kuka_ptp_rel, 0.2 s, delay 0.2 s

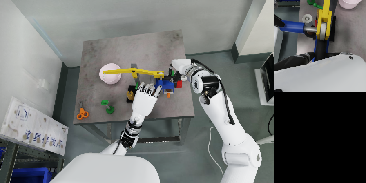R joints -71 -27 31 -91 35 28 74, 555 -117 186, -7 63 -77, 99 11 0, 20, tips -39 129 188, -45 168 207, -50 121 152, -70 125 143, -91 130 136. L joints -35 3 -48 -93 -87 28 23, 492 -81 213, 79 -60 -12, 3 -16 99, 16, tips 22 102 201, 22 154 212, 33 118 159, 55 122 155, 77 127 151. Camera 123 -129 908, 44 18 -88, 9 -98 -15

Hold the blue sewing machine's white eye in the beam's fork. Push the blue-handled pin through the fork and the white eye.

R: PTP_REL {A1 -0.14, A2 0.01, A3 0.00, A4 0.03, A5 -0.01, A6 0.02, A7 0.07}
R: GRIP(0.0)
L: PTP_REL {A1 -1.92, A2 0.77, A3 -1.62, A4 1.26, A5 2.40, A6 1.50, A7 0.81}
L: GRIP(0.0)
